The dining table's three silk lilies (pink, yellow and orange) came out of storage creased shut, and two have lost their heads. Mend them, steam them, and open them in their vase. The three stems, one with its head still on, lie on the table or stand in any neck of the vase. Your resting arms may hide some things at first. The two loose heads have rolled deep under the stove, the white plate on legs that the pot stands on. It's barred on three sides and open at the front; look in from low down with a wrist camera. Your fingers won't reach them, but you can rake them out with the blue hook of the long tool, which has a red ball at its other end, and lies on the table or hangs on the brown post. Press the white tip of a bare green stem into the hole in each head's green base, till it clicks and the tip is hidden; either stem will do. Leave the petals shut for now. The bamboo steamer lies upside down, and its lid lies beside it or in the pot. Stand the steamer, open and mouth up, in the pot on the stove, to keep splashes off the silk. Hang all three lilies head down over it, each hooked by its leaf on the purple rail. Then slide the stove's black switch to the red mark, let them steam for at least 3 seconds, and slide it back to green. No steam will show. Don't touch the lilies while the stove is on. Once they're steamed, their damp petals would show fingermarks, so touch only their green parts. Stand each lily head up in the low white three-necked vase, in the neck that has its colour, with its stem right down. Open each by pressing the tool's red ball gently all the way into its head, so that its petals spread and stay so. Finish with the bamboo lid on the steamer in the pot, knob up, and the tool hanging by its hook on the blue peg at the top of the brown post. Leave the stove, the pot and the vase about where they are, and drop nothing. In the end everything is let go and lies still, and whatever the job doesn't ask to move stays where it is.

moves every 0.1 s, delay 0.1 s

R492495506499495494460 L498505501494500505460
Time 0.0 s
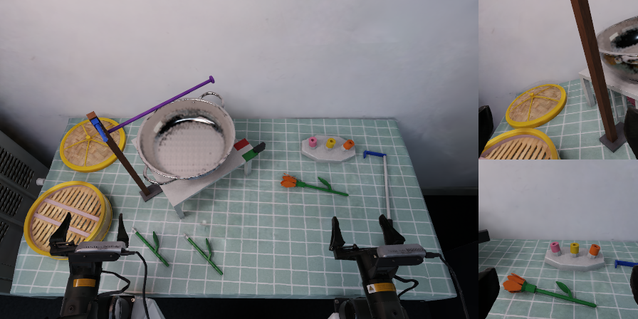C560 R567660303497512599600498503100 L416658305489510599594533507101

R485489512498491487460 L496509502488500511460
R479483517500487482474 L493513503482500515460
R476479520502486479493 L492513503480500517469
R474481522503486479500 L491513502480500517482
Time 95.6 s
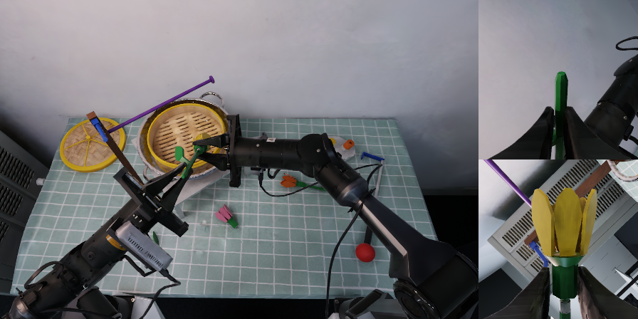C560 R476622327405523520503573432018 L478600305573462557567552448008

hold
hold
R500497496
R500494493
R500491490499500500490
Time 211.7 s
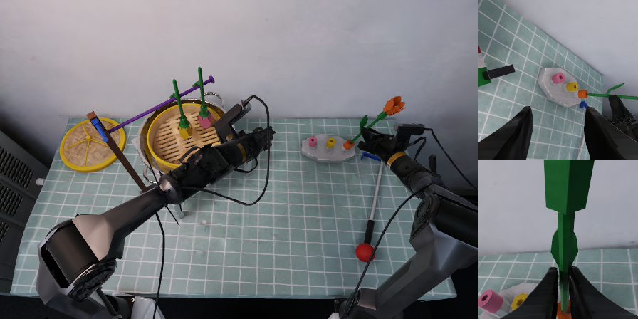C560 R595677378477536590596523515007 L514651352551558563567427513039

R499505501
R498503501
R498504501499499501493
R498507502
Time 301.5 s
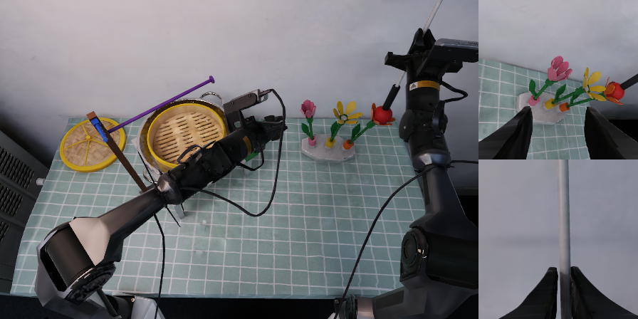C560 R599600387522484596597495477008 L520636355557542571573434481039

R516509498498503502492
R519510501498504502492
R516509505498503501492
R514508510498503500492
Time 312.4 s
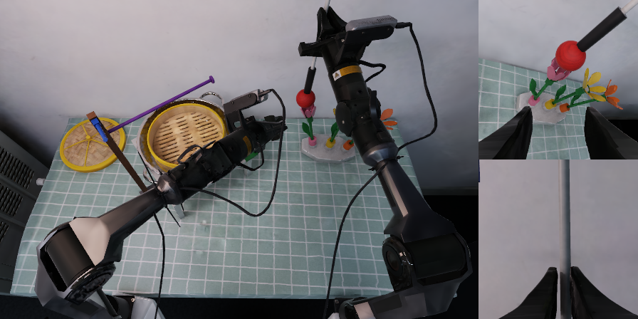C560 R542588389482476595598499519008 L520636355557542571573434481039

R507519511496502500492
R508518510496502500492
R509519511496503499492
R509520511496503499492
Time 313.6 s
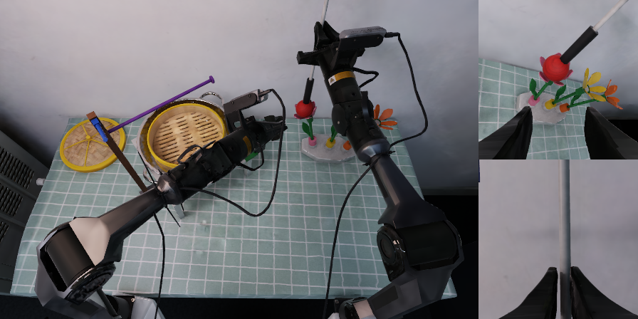C560 R544600395483484597599501517008 L520636355557542571573434481039

R508512507498502498492
R507512506498502498492
R506511506498502498492
R506511506498502498492
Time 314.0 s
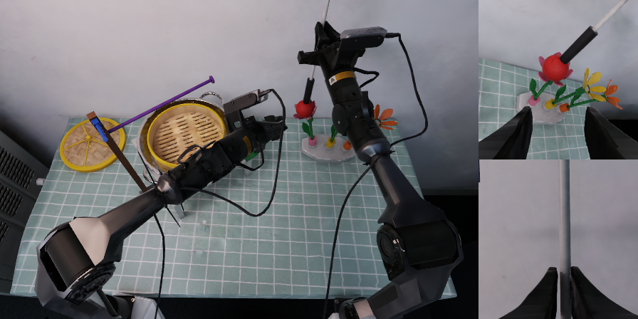C560 R545600395484484597599501517008 L520636355557542571573434481039

R506511505498502497492
R506511505498502497492
R505511505498502497492
R505511505498502497492
R504510504498501497492
R502510503497501497492
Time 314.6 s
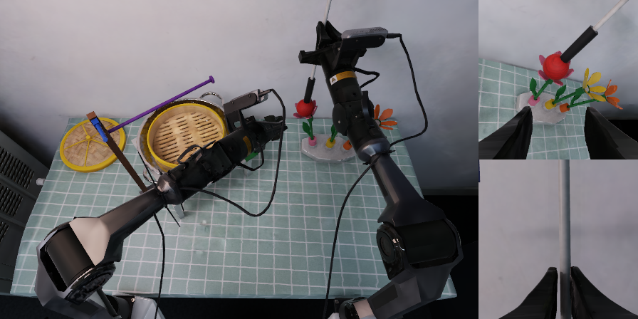C560 R546600396485483597599502516008 L520636355557542571573434481039

R501509503497501498492
R500509502497500498492
R499508502497500498492
R499508502498500498492
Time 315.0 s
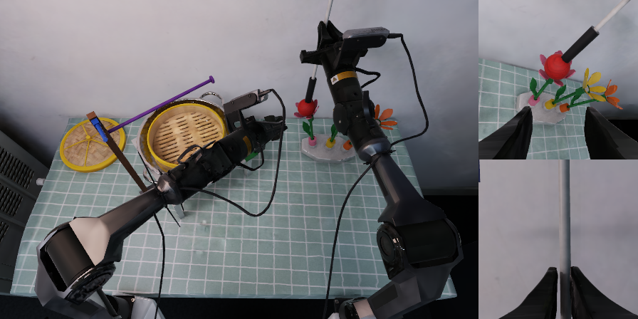C560 R547600396485483597599501515008 L520636355557542571573434481039

R499507502
R500506502
R500506502
R500505501
R500505501
R500505501
R500505501
R500505501
R500505501
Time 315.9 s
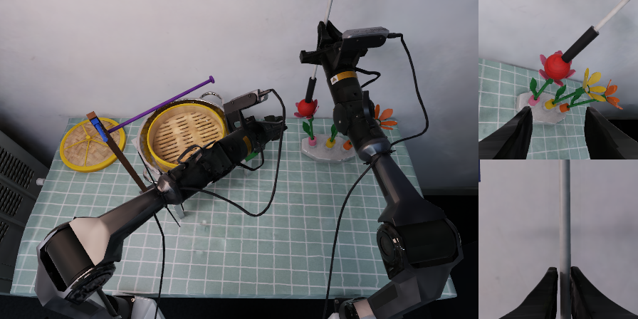C560 R546600396485483597599501515008 L520636355557542571573434481039

R500504501
R500505501
R500504501
R500504501
R502504503
R504504506
R506503507499502500493
R509503509
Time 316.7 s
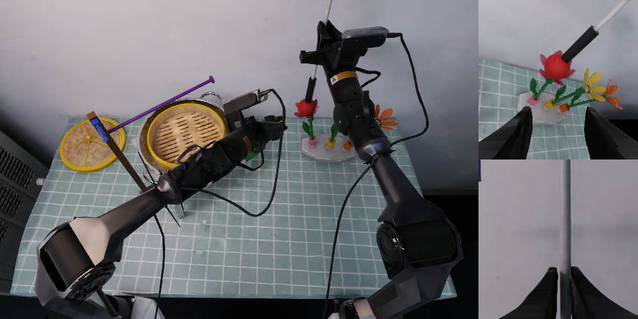C560 R546600396485483597599500515007 L520636355557542571573434481039

R503504509
R496506508499500500492
R490506504499498500492
R486507501498497500492
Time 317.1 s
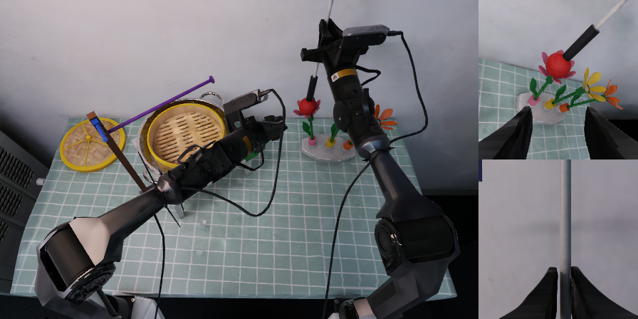C560 R547600398486483598599499514008 L520636355557542571573434481039

R486508497498497501492
R487508493497497502492
R492508490497498503492
R497507489496498503492
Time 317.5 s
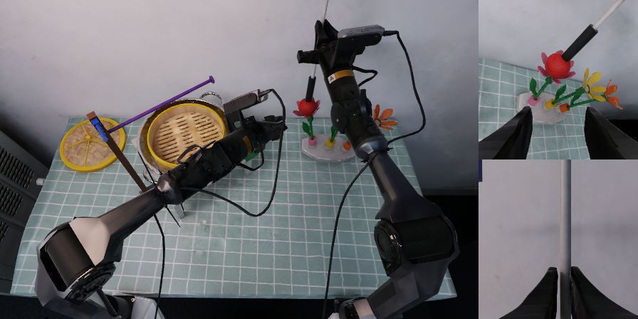C560 R545600397484482597599496515008 L520636355557542571573434481039

R504506491496500504492
R509505493496501504492
R513504498497502504492
R516503501497503504492
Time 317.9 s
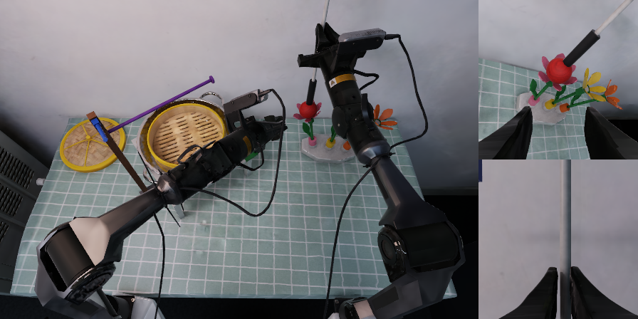C560 R545600394484483597599496515008 L520636355557542571573434481040

R514502506497502504492
R512502509498502503492
R506503511
R501503511
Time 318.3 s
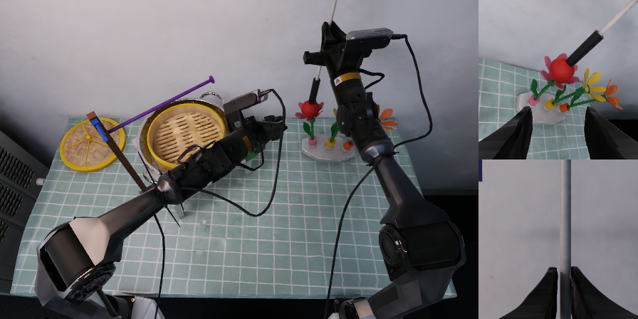C560 R549600396487483598599499513008 L520636355557542571573434481040

R499503509
R497504504499499500492
R494504500
R495504499
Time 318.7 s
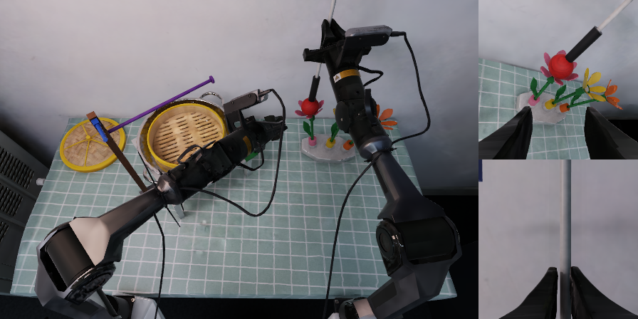C560 R549600397487483598599499513008 L520636355557542571573434481040

R494505498498498501492
R492505496498498501492
R493505496498498501492
R494505497498499502492
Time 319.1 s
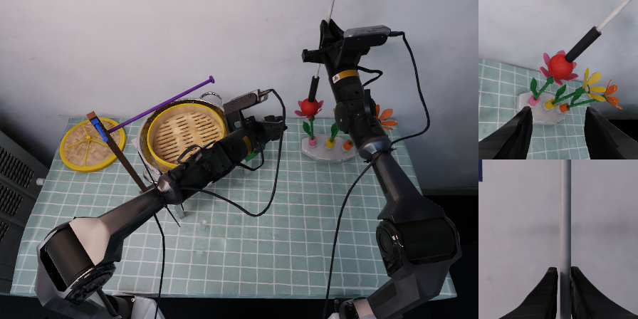C560 R548600397486482597599498514008 L520636355557542571573434481040

R496505498498499502492
R497504498498499502492
R497504498497499502492
R497504499497499502492
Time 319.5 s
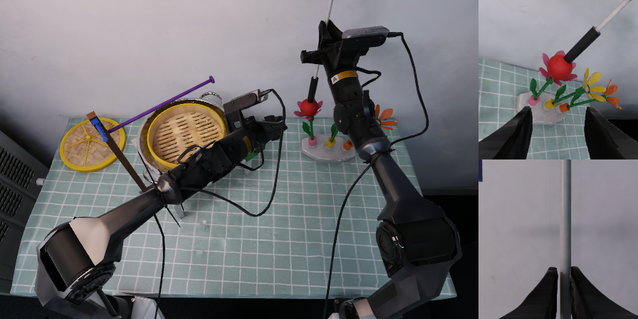C560 R547600396485482597599498514008 L520636355557542571573434481040

R497504499497499502492
R497505499497499502492
R497504499497499502492
R497504499497499502492
R498504499497499502492
R497504499497499502492
R497504499497499502492
R498505499497499502492
R495496494499499503492
R493487490501498503492
R491476484503497503492
R489465479506496504492
R487451473509495506492
R485439467512495507492
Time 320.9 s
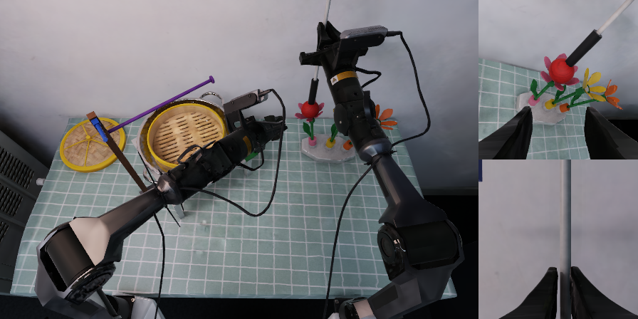C560 R546600395484485598599495515008 L520636355557542571573434481040

R488441470512495509492
R491443473513496510492
R494445475513496512492
R495446476513496512492
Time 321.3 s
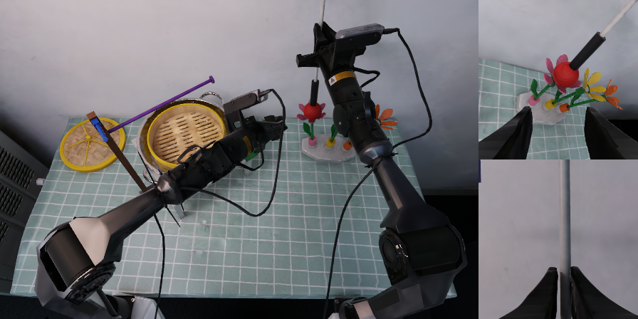C560 R543599393482487597598491517008 L520636355557542571573434481040

R495446476513496513492
R496446477513496513492
R497451480512497512492
R498463485509497509492
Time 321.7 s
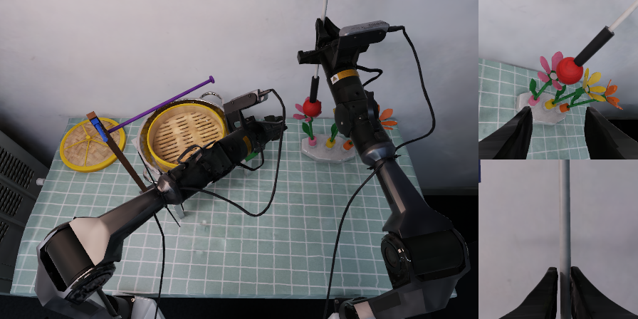C560 R543593390482481597598494517008 L520636355557542571573434481040

R499480492505498505492
R499494498
R499501501
R500503502
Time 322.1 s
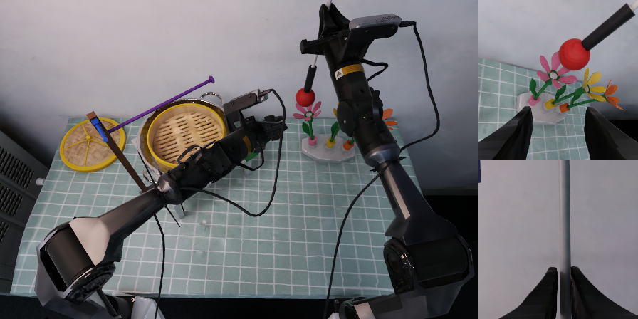C560 R543585387482473595598500519008 L520636355557542571573434481040

R500503502
R499502502
R499502501
R500502501
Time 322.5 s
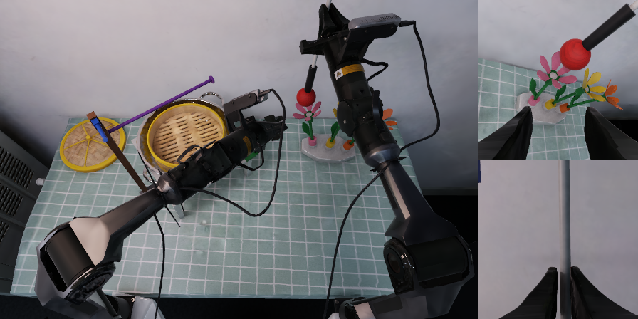C560 R542585387481473595598499519008 L520636355557542571573434481040

R500503502
R500503502
R500502501
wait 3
R488488484503497501492 L483486508501496502500
R475475468506493502492 L466473517501493503500
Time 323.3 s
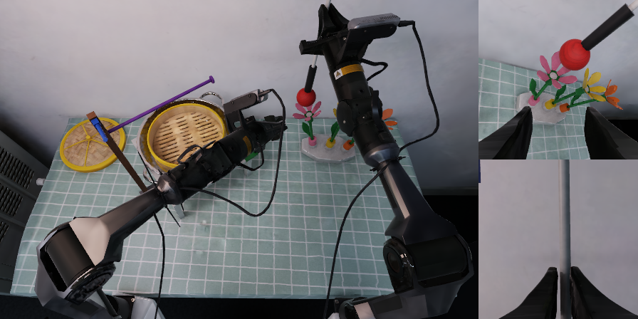C560 R542585387481473595598499519008 L519636355556542571573435481040

R473470460507492503492 L457466519501492504500
R476468458508492503492 L457466516501494503500
R482471461507493504492 L462470511501495503500
R488481473505496503492 L474481506500497503500
